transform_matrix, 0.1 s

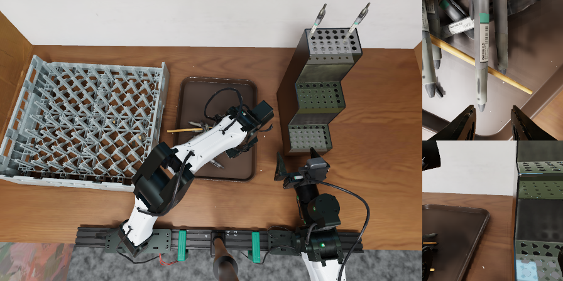R 242 -213 184, 98 16 -10, 16 -99 -4, 95. L 295 -55 80, 9 -1 -100, 53 -84 6, 26. Camera 24 19 906, 34 1 -94, 2 -100 -1
right matrix: 0.105 0.159 0.982 0.242 -0.020 -0.987 0.162 -0.213 0.994 -0.037 -0.100 0.184; gripper: 0.095
left matrix: 0.842 0.532 0.091 0.295 0.535 -0.845 -0.013 -0.055 0.070 0.059 -0.996 0.080; gripper: 0.026

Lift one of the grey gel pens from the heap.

left matrix: 0.839 0.536 0.092 0.294 0.538 -0.843 0.003 -0.051 0.079 0.047 -0.996 0.076; gripper: 0.025
